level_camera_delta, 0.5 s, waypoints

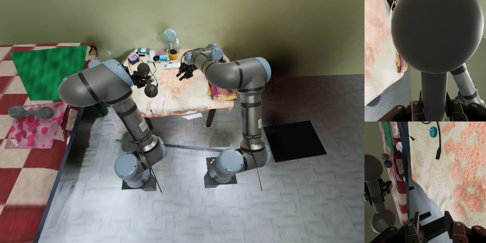R -28 853 831, -77 45 -45, 46 88 9, 44. L -215 769 735, 99 5 13, 5 -100 0, 32. Camera 1469, -1 88 48, 100 1 0

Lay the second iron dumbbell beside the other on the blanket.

R500500500500500500501 L464485483500498499468
